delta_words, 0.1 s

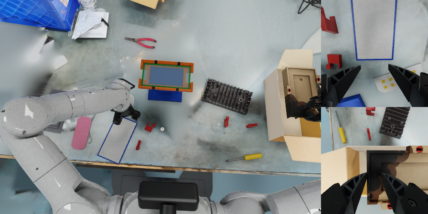R 607 857 249, -15 99 2, 7 -1 100, 34. L -160 997 284, 0 100 0, -93 0 37, 81. Camera 1038, 0 95 31, 100 0 0

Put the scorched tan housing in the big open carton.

R left 1 down 20 near 2 tipaway 0 close 34 L right 0 tipaway 0 open 1
